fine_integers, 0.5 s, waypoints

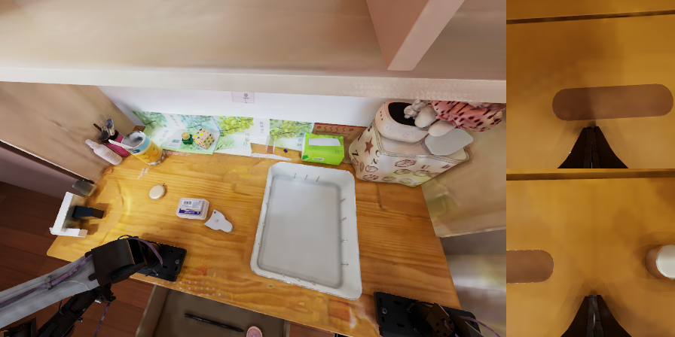R -68 -202 103, 83 2 -55, -1 100 2, 0. L -67 546 98, 82 1 -57, 2 100 4, 0. Camera 52 5 744, 46 17 -87, 19 -98 -9
-6780,-20202,10282,46,21555,261,0,-6733,54650,9817,415,21760,362,0

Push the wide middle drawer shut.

-12341,-20809,13158,24,20927,-322,4139,-16285,49864,14852,534,22098,-2240,0
